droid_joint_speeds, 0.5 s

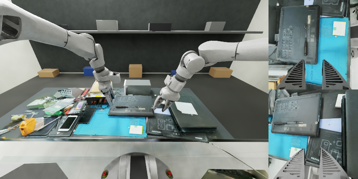R joints 21 -54 -116 -97 158 -43 -43, 288 -134 137, 18 28 -94, 5 -96 -27, 49. L joints -33 34 134 -85 -52 28 -48, 360 170 147, 16 -14 -98, -99 -1 -16, 59. Base. Camera -238 26 580, 87 -1 -50, -1 -100 0

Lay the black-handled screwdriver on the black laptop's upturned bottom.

done
